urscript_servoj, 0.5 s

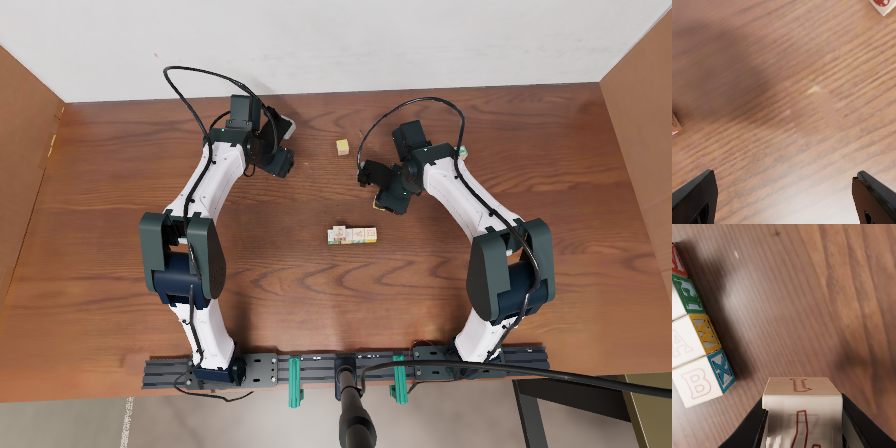R joints 15 111 81 -50 -18 -50, 374 -103 84, 10 34 -94, 92 -39 -5, 29. L joints -8 120 95 -40 14 21, 491 142 100, 38 -29 -88, -54 -84 4, 65. Camera 44 15 864, 33 -1 -94, -4 -100 -1
servoj([0.2541, 1.9400, 1.4212, -0.8740, -0.3197, -0.8805]) # right
rq_move(178) # right
servoj([-0.1344, 2.1002, 1.6613, -0.6909, 0.2400, 0.3649]) # left
rq_move(82) # left

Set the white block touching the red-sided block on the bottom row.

servoj([0.4290, 1.7770, 1.2656, -0.8781, -0.3895, -1.0965]) # right
rq_move(205) # right
servoj([-0.0505, 2.3870, 2.1088, -0.8630, 0.0004, -0.0319]) # left
rq_move(78) # left
